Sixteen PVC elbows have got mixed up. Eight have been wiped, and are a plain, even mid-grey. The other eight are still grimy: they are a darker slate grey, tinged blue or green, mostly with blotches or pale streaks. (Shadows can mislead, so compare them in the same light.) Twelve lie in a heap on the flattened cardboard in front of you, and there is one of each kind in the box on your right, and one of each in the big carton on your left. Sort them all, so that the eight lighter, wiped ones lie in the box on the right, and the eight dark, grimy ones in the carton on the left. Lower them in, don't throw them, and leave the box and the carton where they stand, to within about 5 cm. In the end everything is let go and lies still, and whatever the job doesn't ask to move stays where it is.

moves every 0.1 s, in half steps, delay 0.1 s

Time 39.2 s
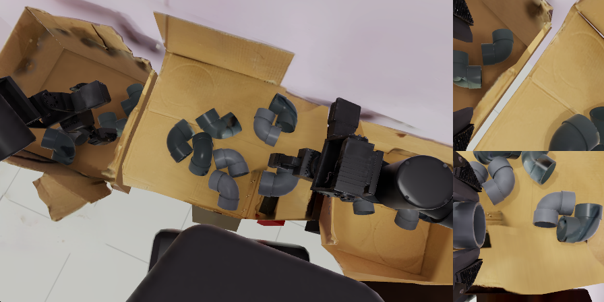C576 R535679280481596518593524471058e621602228 L422695323528591531534521408082e373592239

R560478475497500497490 L560474498
R559478473497500497490 L561476502499498498500e511520516
R562478477499500496490 L562480499e514526519
R558478476499498496490 L563486495498500499500
R560480475498500494490 L563488495496500499500
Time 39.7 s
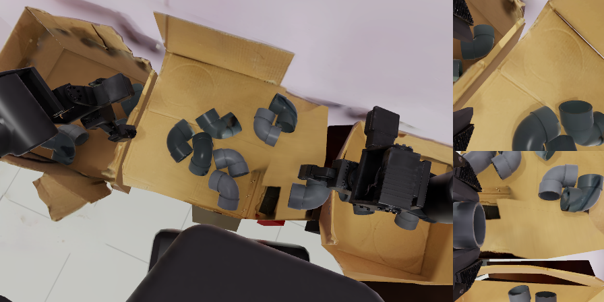C576 R551675272485598515594519471058e628592215 L436690322528591530535519408082e375595243

R560482475499500496490 L564486499
R561486473497498497490 L562486499499498498500
R563488474496500495490 L563488497
R564494476498500494490 L564490499498500499500
R563498474498500494490 L564490499
